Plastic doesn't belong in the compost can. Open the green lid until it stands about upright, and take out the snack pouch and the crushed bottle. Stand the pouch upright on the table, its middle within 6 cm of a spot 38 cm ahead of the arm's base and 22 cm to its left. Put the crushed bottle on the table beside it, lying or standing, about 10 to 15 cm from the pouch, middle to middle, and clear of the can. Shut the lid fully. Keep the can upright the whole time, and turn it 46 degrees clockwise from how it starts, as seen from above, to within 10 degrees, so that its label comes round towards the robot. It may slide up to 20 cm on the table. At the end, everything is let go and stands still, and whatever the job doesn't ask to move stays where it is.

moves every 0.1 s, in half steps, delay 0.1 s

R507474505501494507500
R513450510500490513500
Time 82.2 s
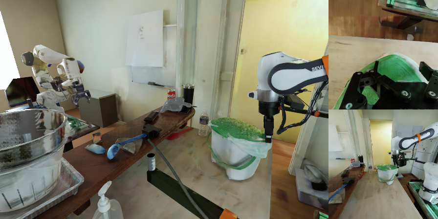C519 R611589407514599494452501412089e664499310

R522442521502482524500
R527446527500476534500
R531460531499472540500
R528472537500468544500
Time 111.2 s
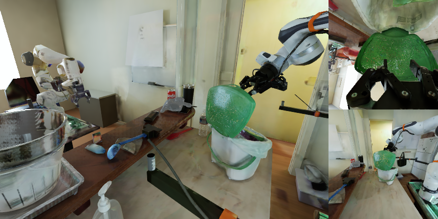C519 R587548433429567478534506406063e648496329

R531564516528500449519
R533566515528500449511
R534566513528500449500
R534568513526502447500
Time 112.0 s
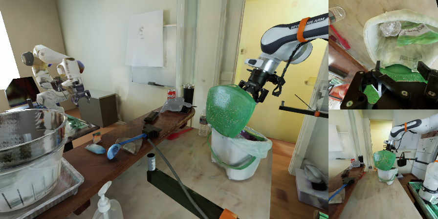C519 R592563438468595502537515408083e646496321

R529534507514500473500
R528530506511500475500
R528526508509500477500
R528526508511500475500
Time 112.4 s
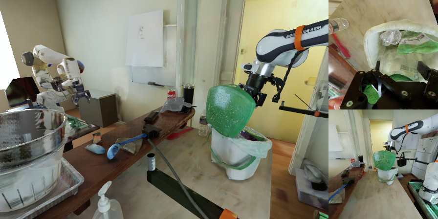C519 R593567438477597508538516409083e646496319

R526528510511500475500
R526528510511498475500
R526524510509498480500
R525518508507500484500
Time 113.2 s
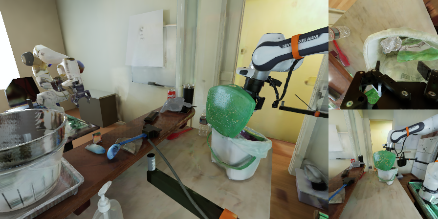C519 R595570439488598514539518410083e645496317

R518508506502498493500
R511506504
R505502503
R501500502
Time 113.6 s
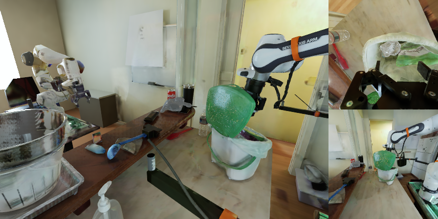C519 R597571440491598515540517410083e645496317

hold
hold
R504528507500500510500
R509556514502500519500
R511578517502500527500
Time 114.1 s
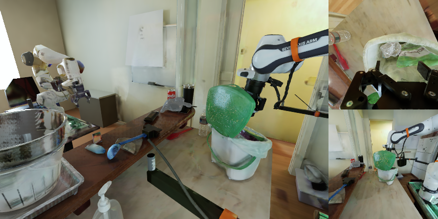C519 R597573441490598516540519410083e645496317

R510592515500500528500
R504592517500500528500
R497578515501498523500
R487568513500498516500
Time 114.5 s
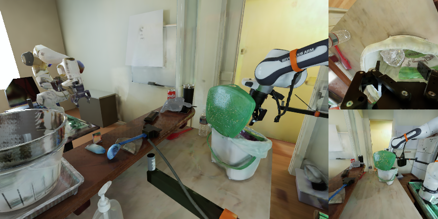C519 R600587443478596518535525410083e645496319

R480556511499496508500
R475548510498496507500
R475540510498496507500
R476534509498498507500
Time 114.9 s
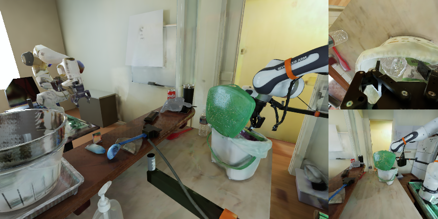C519 R599594444477596518535526410083e645496323

R479528509499498506500
R481526508499498506500
R481522505499496506500
R481522505497496505500
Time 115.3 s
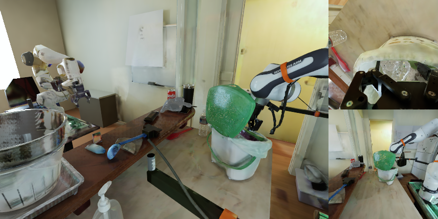C519 R598597445476595519535526410083e644496325

R484526506497498505500
R484522506498498504500
R485516507
R485510504
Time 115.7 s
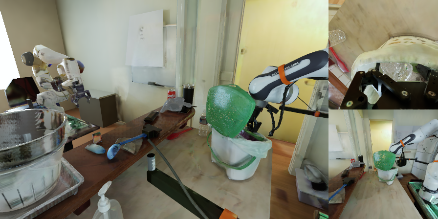C519 R597600446476595518535526410083e643496327

R487506503499498506460
R487504503499498506460
R487504503499498506460
R491504502498498504460
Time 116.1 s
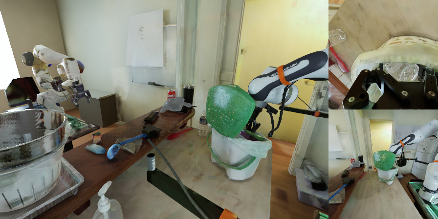C519 R596600446475595519535527410064e643496327

R493506501497498503460
R494506499496498501460
R496506498497498500460
R496506498497498500460
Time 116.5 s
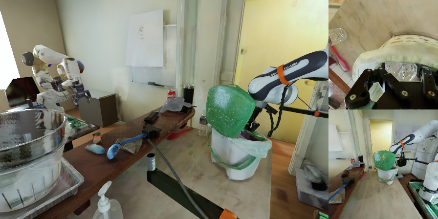C519 R596600446474595519535527410062e643496328

R496506498
R496506498
R497506497
R497506497
R497506497
R497506497
R499506496
R499506496
R499506496
R500506497
R500506497
R499506496
R499484493
R498464488
R500444484
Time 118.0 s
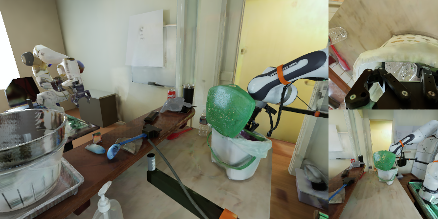C519 R595600446473595518536527411062e644496328

R504426483
R511394485500502500460
R518370488500504497460
R528350490500506497460
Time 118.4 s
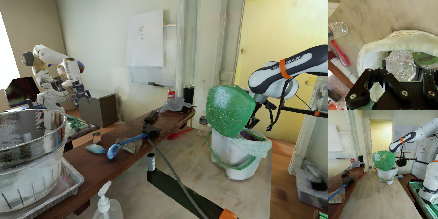C519 R593592445472595516538526411061e644496325

R535342492502508496490
R540340495501508494490
R542342497501508494490
R543344498499508493490
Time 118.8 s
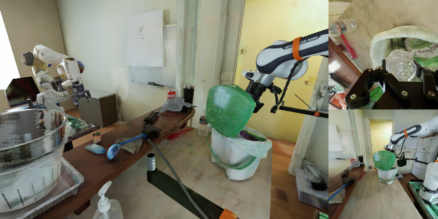C519 R594571444470594516538527412061e647496319

R541346500499508493490
R543346501499510493490
R541346503499510493490
R538388502499510493490
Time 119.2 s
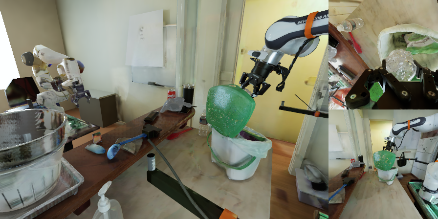C519 R597550444470594516539527412061e648496317

R531432503499510493490
R528472506498510491490
R525490505498510491490
R525494505498510491490
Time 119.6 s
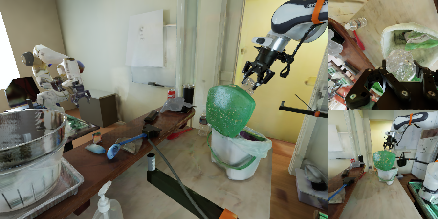C519 R598540444469594516539528412061e648496318

R524490504499510493490
R520488502501508494490
R513490500502506496490
R506494498
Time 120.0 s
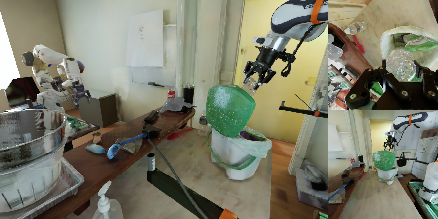C519 R601539445473595517536526411060e647496318

R499498496
R498500494
R499502496
R502502496
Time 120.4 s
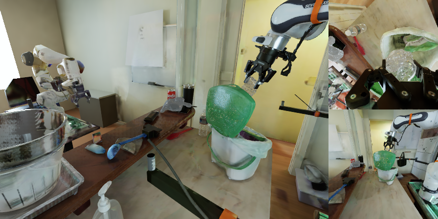C519 R601538445474595517536526410060e647496318

R502502496
R502502496
R500502497
R500504497
R500504497
R500504497
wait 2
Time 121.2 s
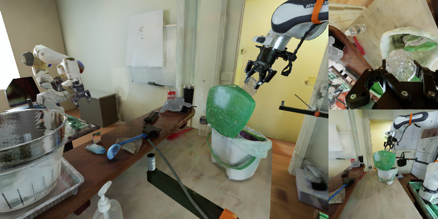C519 R601539444474595517535526410060e647496318

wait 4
R504500473496502498490
R510500443493504495490
R515500415489506493490
R515498420491506495490
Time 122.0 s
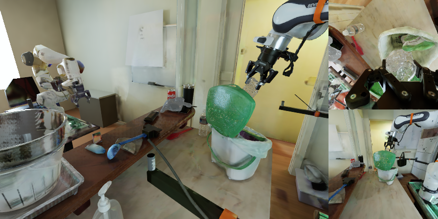C519 R602539441475595516536524410060e648496315

R517498414489506493490
R520500408489508493490
R522502401488508492490
R518502418489508493490
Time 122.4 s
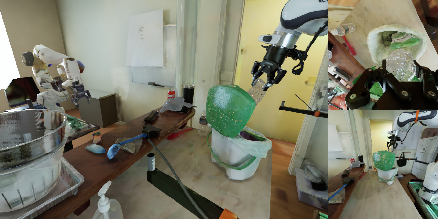C519 R604538429478597512535519408060e650497307

R518502415489508493490
R519502412489508493490
R522502404488508492490
R518502421491508492490
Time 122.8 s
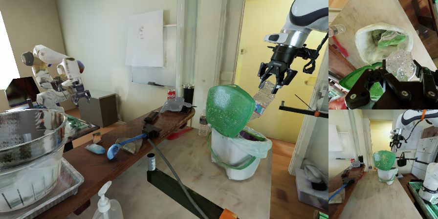C519 R606539415482598507533513406060e652499299

R518502418491508492490
R516504412488510492490
R514504403488510492490
R512502426491508495490
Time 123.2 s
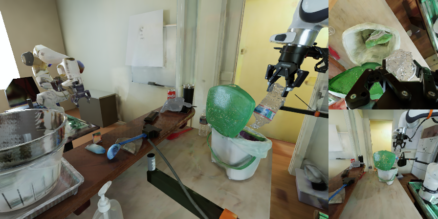C519 R608539404485599503531507405060e653502292

R502508426492508494490
R491514422491510495490
R485518422491510495490
R469524422492512499490
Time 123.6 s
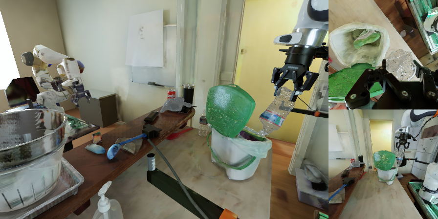C519 R608541393489599499528503404060e654505286

R455530423495514504490
R443534425495516507490
R436538431498516507490
R429540439499516508490
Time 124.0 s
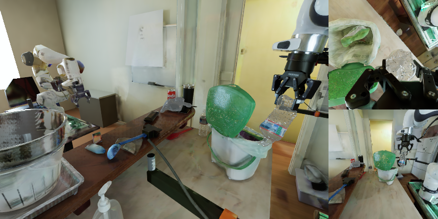C519 R602546382491600497522499403060e654508279

R424540446500516510490
R439530460500512510490
R435530462500512510490
R431532461500514510490
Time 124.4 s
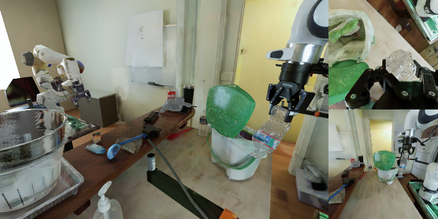C519 R593553375489599498516499401060e654512273

R421536454500514510490
R433528462500512510490
R431530463500510510490
R426534467500512510490
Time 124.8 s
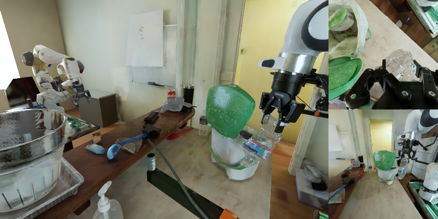C519 R584559369488599498510500401060e653515270

R417540465499512511490
R433530472499510508490
R431532476498506517490
R425534481499502524490
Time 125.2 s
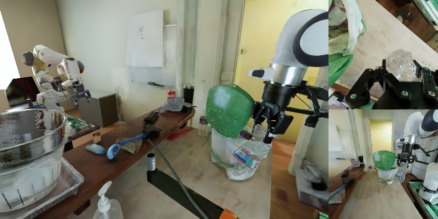C519 R576566366486599499505500400060e652516268

R415544482499500530490
R432532483498500523490
R432536486496498524490
R426538491496498527490
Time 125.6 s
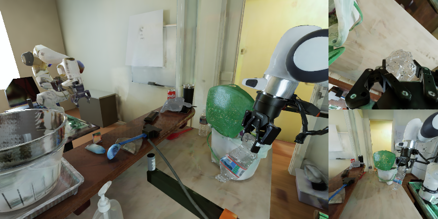C519 R567573365476597500504501400060e653516268

R414546496496496529490
R427538496496494524490
R425542497496492524490
R418542498496492527490
